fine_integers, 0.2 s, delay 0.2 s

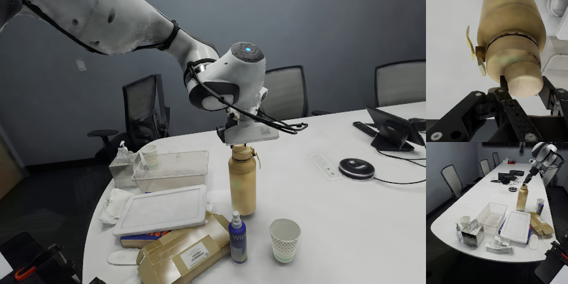R 706 -216 297, 36 30 -88, -63 78 1, 40. Camera 132 -537 658, 71 52 -46, 54 -83 -11
70580,-21555,29739,-8856,25257,2370,4001

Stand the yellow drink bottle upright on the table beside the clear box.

71996,-21360,30785,-9015,24763,2450,18
